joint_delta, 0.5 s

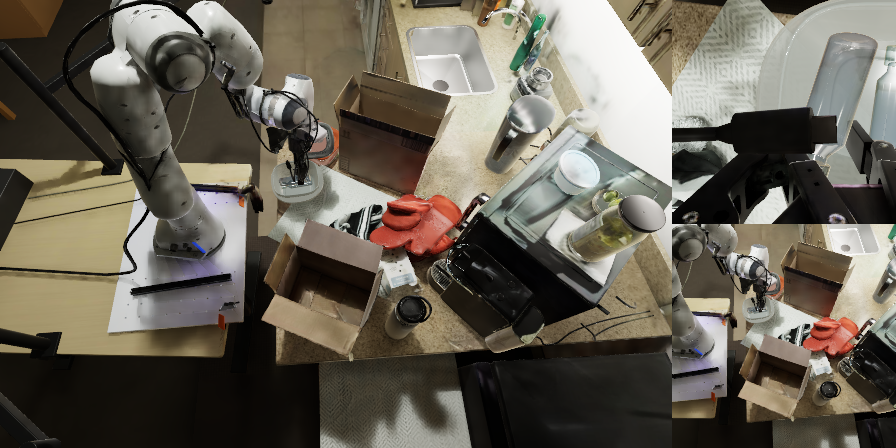R joints 28 11 7 -146 -25 137 49, 324 169 114, -10 -39 -91, -15 92 -37, 37. Camera 390 -531 1128, 4 45 -89, 100 -9 0

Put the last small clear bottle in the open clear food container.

R497580489504421584427463
